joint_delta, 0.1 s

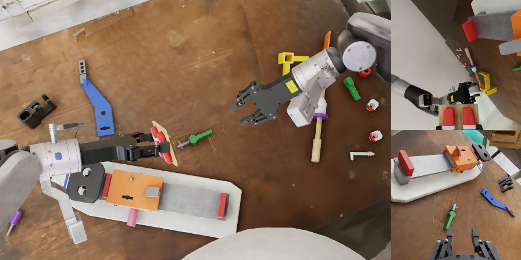R joints 86 77 -113 -93 29 -42 42, 362 -207 153, 7 84 -54, 81 27 52, 31. L joints -92 48 110 -96 67 -31 39, 353 -13 261, -18 -93 -32, 62 14 -77, 59. Camera 154 5 979, 25 -12 -96, -44 -90 0

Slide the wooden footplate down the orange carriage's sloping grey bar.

R500500500500500500500501 L498453507528584515533459
